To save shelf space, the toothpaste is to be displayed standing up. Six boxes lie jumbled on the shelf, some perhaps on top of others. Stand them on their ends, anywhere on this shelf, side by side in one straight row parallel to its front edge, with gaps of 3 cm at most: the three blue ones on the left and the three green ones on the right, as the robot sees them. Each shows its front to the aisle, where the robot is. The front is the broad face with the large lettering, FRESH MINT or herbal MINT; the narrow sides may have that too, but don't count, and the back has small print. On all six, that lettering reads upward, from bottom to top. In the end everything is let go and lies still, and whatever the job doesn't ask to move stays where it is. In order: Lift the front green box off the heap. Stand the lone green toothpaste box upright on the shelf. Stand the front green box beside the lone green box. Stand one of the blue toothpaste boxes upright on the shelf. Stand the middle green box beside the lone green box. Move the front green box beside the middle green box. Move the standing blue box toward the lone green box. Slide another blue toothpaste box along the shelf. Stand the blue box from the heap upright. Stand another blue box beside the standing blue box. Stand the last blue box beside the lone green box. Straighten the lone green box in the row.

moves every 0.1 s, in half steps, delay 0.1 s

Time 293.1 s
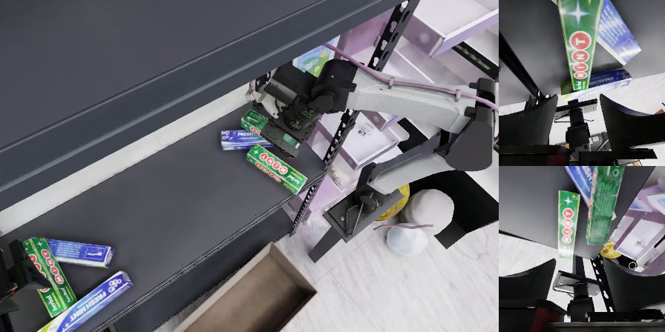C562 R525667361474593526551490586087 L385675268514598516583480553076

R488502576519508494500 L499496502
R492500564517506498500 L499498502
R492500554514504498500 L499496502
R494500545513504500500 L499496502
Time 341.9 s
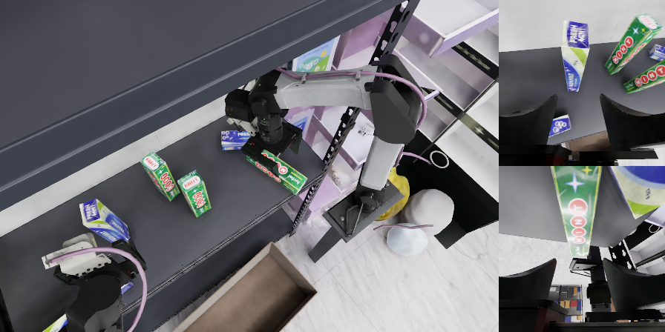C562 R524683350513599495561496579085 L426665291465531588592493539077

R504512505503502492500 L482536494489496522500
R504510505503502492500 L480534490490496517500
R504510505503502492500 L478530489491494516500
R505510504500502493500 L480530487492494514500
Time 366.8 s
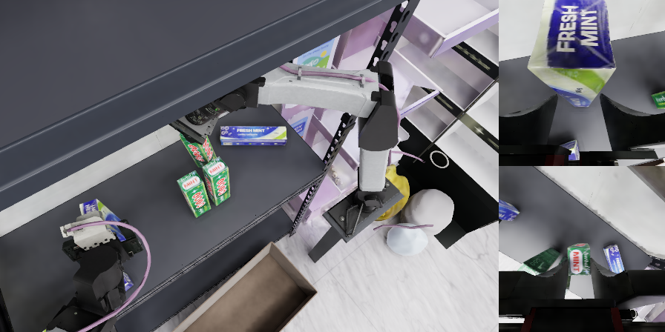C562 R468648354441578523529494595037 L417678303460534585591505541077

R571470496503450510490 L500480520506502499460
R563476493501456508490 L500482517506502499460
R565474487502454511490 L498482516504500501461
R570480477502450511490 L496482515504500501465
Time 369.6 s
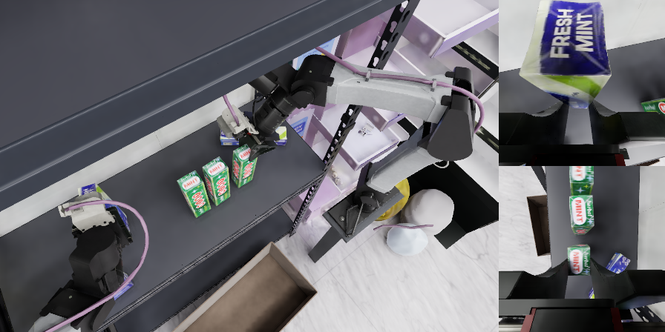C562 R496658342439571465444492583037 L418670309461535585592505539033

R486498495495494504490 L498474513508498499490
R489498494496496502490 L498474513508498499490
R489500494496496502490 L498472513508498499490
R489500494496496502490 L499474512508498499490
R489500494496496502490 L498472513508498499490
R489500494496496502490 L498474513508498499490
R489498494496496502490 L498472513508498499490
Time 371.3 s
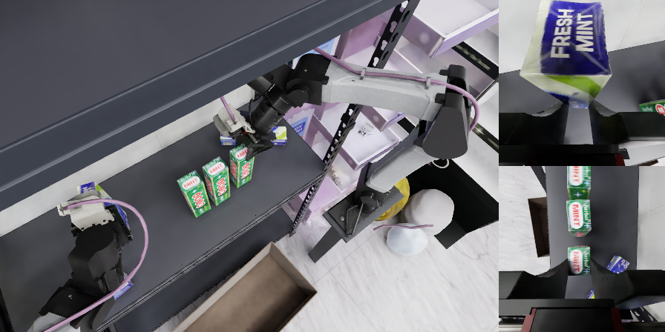C562 R494657342439570464444493582037 L419668310462534586592504539033

R499500494 L495484506
R499500494 L495484506
R499500494 L496484505
R499500494 L498484506
R499500494 L498484506
R499500494 L498484506
L498484506
L498484506
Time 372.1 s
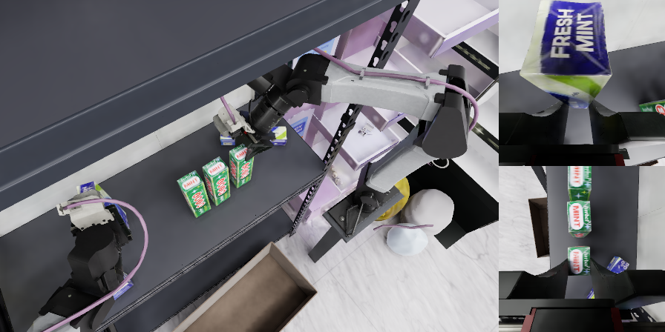C562 R494657342438570463443493582037 L419668310461534586592504540033

L496486505
L496492502
L496496499
L496498499
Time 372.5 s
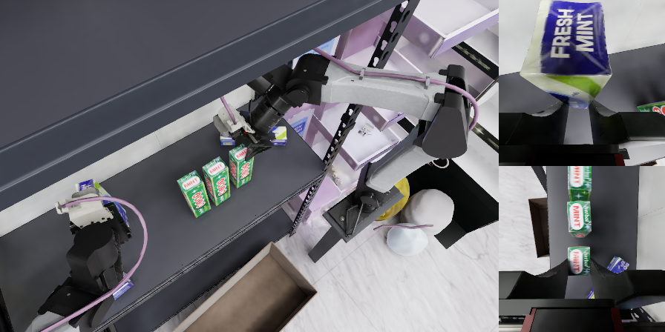C562 R494657342438570463443493582037 L419667311462533586592503540033

L496496499
L496498499
L497496500
L497496500
L497496500
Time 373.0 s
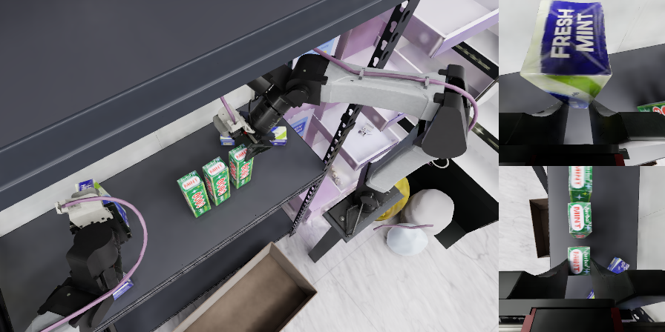C562 R494657342438569462442493581037 L419667311461533586592503540033

L497498500
L497498500
hold
R504488501502500504490 L503492500502510501490
R506478499502500507490 L509488502499522502490
R508466496504500511490 L519480502498538503490
R511456496506500515490 L532474501499550502490
R514446495510500517490 L540474497498558503490
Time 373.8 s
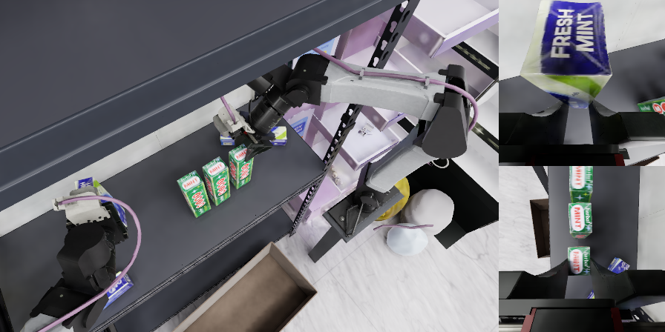C562 R494657341438569462442493581037 L418664311471534589595505530033

R515442496510500520490 L548480496498562503490
R511454498506502515490 L552482494498564503490
R507464500503502510490 L553480492499566504490
R502478501499502504490 L554478491500568503490
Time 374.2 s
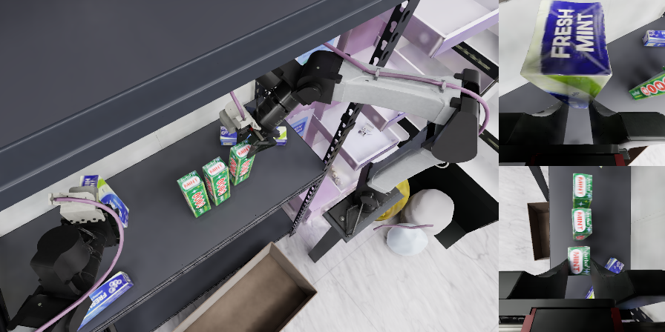C562 R495652341435566463442488581037 L422663311493537593600507505033

R496484502496502502490 L557472490503568502490
R491486506496502502490 L558466489506570502490
R486490509493502500490 L560464487509570502490
R489486512 L556466485509568502490
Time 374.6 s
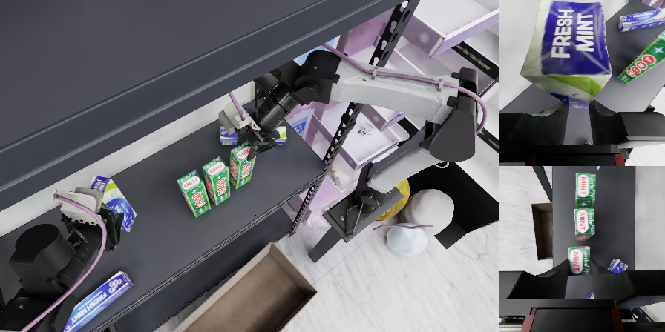C562 R495653340437566460442493581037 L426662309518539590597507477033

R491480508 L556468482509566502490
R495476506502502507490 L554474481510564500490
R494474508504502508490 L553480480510564500490
R496474509504502508490 L550492480508562499490
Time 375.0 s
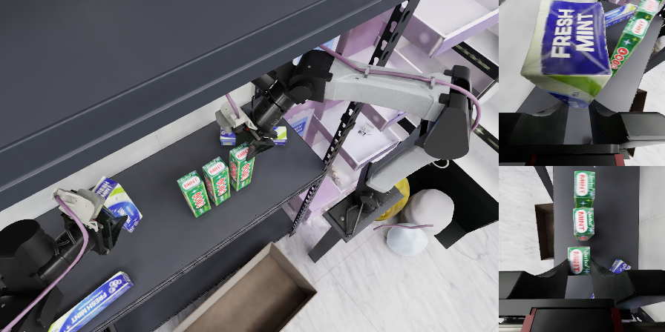C562 R495654340438566459442496581037 L430659308541538583588509453033

R496474509504502508490 L548500479507560498490
R496474509504504508490 L547506478507556498490
R496476509504504508490 L545510476508554496490
R496476509504504508490 L540522480509550494490
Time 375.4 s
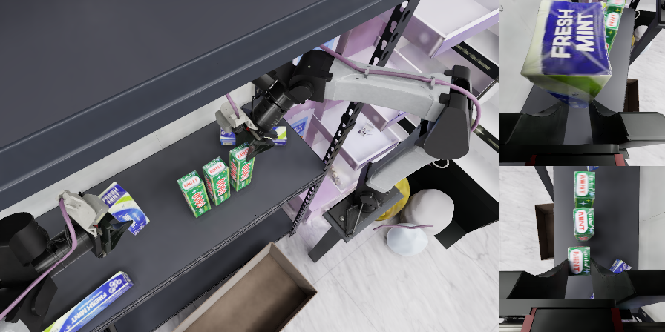C562 R495654340438566459442496581037 L434661306558538572575510434033

R496476509504502508490 L536532482508546493490
R496476509504502508490 L532524484506538495490
R496476509504502508490 L528524483505530494490
R496476509504502508490 L524520485505522494490
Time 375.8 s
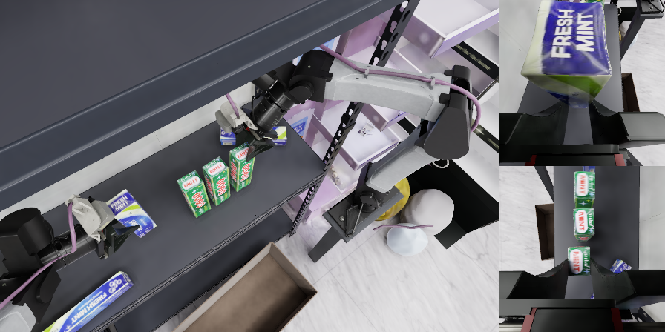C562 R495654340438566459442496581037 L436666305568536563565511424033

R496476509504502508490 L520524487503518492490
R495476506505502506490 L519530482500516493490
R495478506505502506490 L518532476496514492490
R495478506505502506490 L518536473493512492490
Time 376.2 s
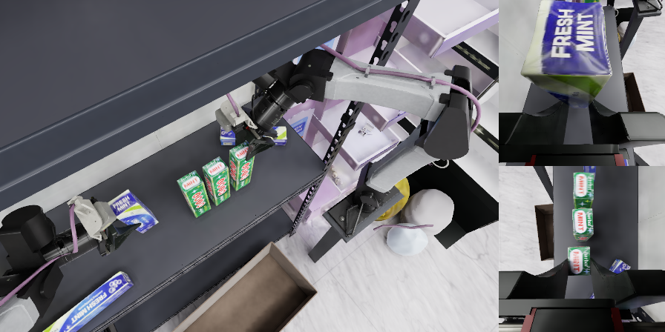C562 R494653340437566459442495581037 L436666307570534563562514423033

R498482506504502505490 L518540473492512491490
R498482506504502505490 L518544473489512492490
R498482506504502505490 L519544472489512492490
R498482506504502505490 L519536472490510493490
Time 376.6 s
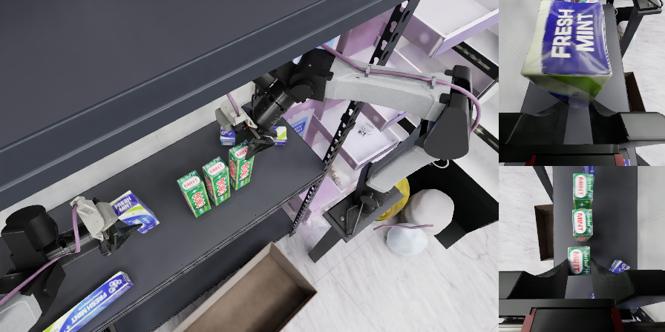C562 R494653340437566459442495581037 L436669307570535562562513422033

R498482506504502505490 L519530472492510491490
R498484506504502505490 L519526472493510492490
R499488504 L519526472492510491490
R500490503 L518528469492510491490
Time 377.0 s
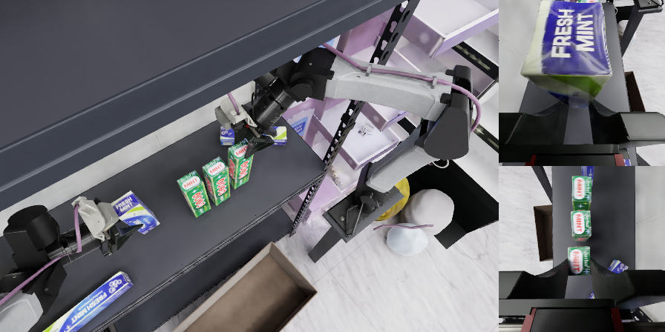C562 R494652341436565459442494582037 L436669307570535562562513422033

R500490503 L519526472492510491490
R500490503 L519526472492510491490
R500490503 L519526472492510491490
R500490503 L519526472492510491490
R500490503 L519526472492510491490
R500492503 L519526472492510491490
R500492503 L519524472492510491490
R500496503 L515520476493510492490
R500498503 L512508484496506495490
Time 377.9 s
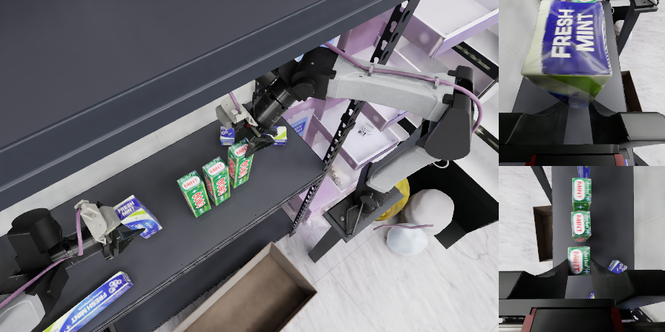C562 R494651341435565460443493582037 L438672305572535559560510421033

L510506487498506496490
L507506488
L507504490
L507504490
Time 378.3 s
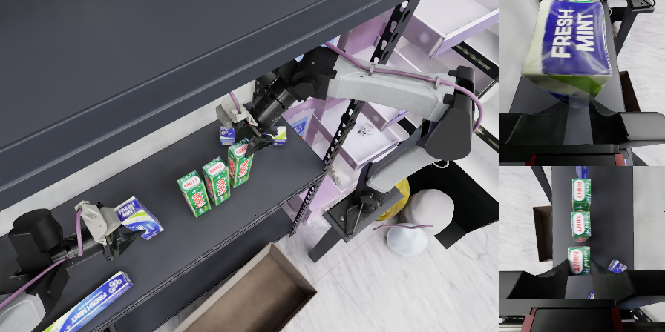C562 R494651341435565460443493582037 L438672305573534559560509420033

L506506489
L506506489
L506506489
L506506489
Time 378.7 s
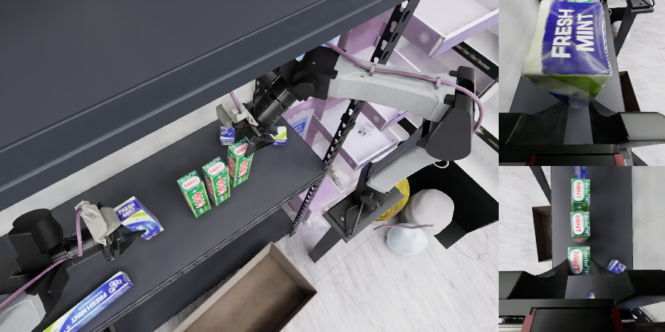C562 R494651341435565460443493582037 L438672305573534559560509420033

L506506489
L506504492
L504502495
hold
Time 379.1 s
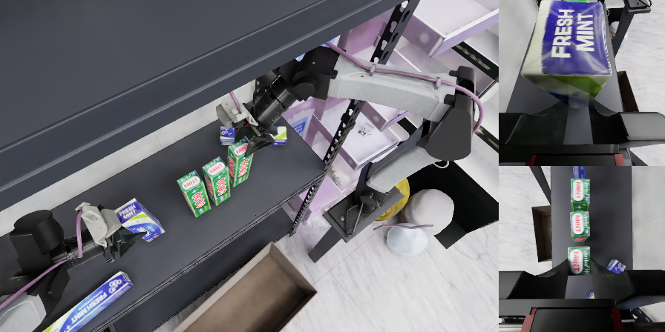C562 R494651341435565461443492582037 L439672304574534558559508419033

hold
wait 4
R497516500498500496490 L500512500496500499490
R493528502496500489490 L500524500491500498490
R493538502495500486490 L500530500490500497490
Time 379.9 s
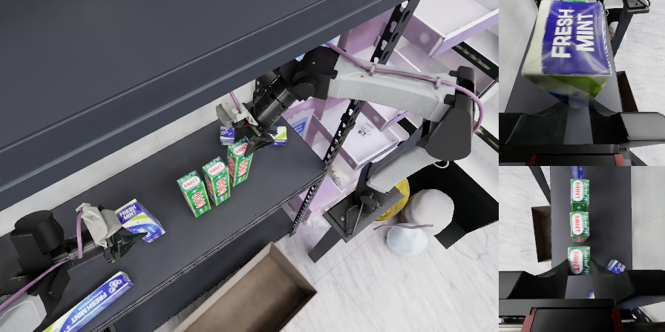C562 R494651341434565461443492582037 L439674304575535557558507419033

R493548502492500484490 L500530500490498497490
R493546502492500484490 L500522500491500498490
R496544502494500485490 L500520500493500500490
R497540500494500485490 L500512500496500499530
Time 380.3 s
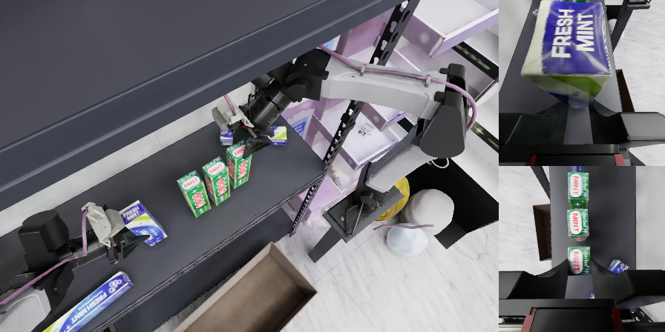C562 R493655342438567460443496582037 L439678303575536555558503419033

R497538500494500488490 L499510502496498499530
R497532500494500488530 L499510502496498499526
R498528499496500489530 L496510502
R498526499494500491526 L497510500494496501500
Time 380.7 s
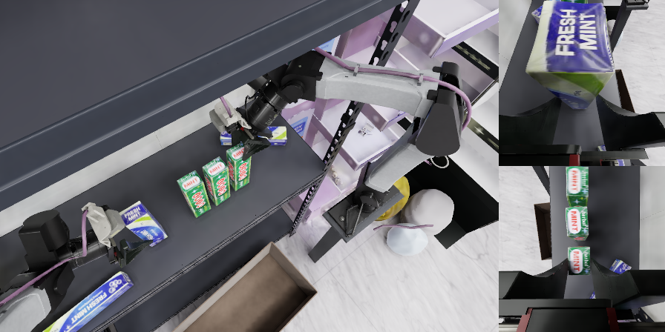C562 R492656342439568459443498582065 L439678303576536555557503418062

R500526500494500491500 L497512500494496501500
R500526500494500491500 L496512502494496501500
R498526499496500492500 L496512502494496501500
R500526497496498492500 L496512502494496501500
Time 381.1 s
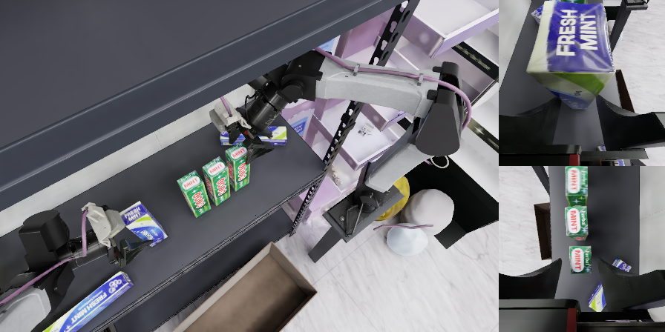C562 R492656342438567459443498582066 L439678303576536554557503418062

R500526497496498489500 L486502495497492500500
R501526496496498489500 L476494489500490503500
R509514502496500495500 L461480478508484503500
R515500506498504499500 L456464472514480505500
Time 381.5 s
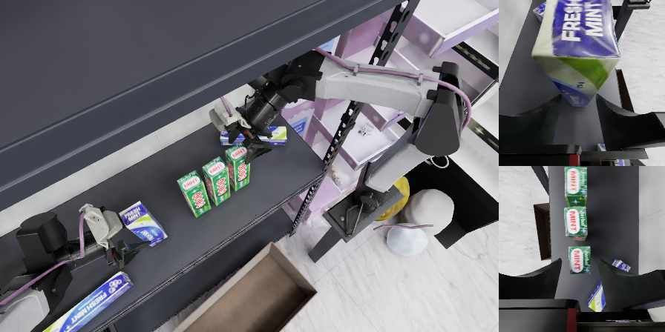C562 R492656342438567460443498582066 L436677302574535557560503420062

R525478514502506507500 L445460464515476506500
R535460514506508512500 L437464460514474508500
R542452517509512514500 L444478458506476512500
R547458520509514514500 L457492458496482515500
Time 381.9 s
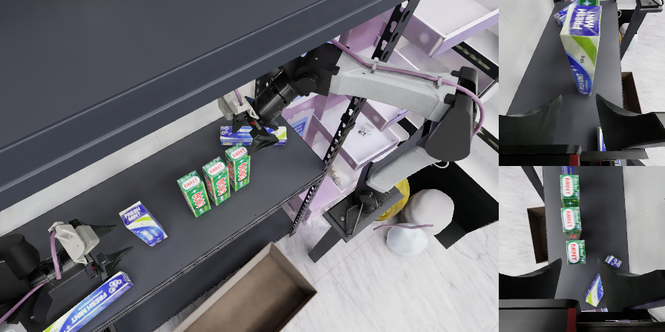C562 R496646346429562467449487585066 L427671295565532569570511429062

R537484518504512505500 L472500474496488515500
R522504517506516492500 L466504475492490521500
R511518516509520482500 L462506467486490525500
R510524527513530472505 L454494465485492534507
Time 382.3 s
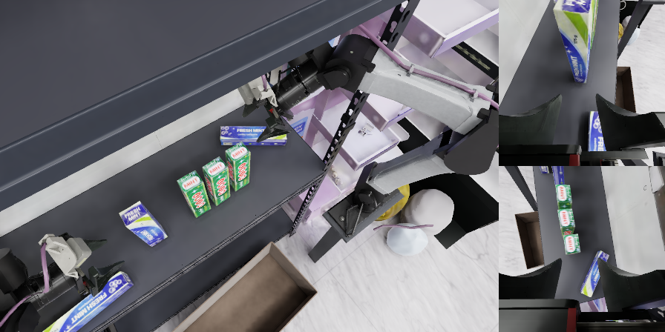C562 R500641350423560476457480588066 L425675286562543566572503431062

R510520537520536470505 L447476470490494540507
R508526553522540467510 L442476464489498544508
R509540564522542461507 L439484454484500545500
R509562574520544457510 L437488450481504546500
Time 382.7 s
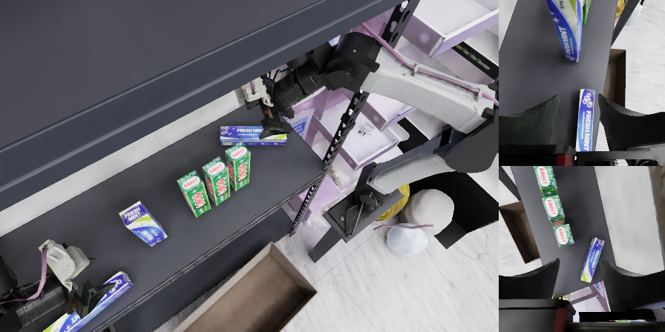C562 R502641355429570495470476592077 L420674276555560558572500431072

R510574580517544458507 L434490448480506547500
R510558560514532468500 L446490469488506539500
R512560557512528471500 L448496473489508534500
R514566561509526472500 L449500464484506531500
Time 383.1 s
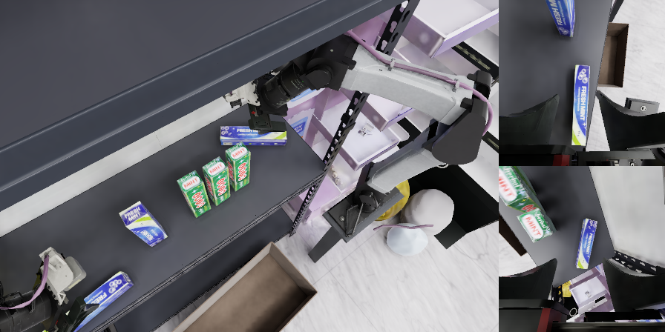C562 R503649364440579512482472594083 L414674268547574549570502429072

R513582565507528470500 L448504456480506530500
R521596568503528470500 L450514460481506528500
R530606563501526468500 L450524463482508527500
R533602550499520472500 L458528466483506522500
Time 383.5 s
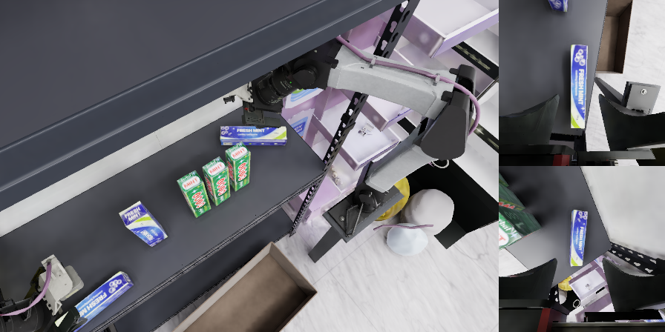C562 R503657374448583522492470595083 L409677261541582540568501427072

R534604538498516473500 L470520473487506518500
R534600531498514476500 L483514480490504513500
R532586521497510478500 L490510483491502508500
R532582514496508479500 L495510484491500506500
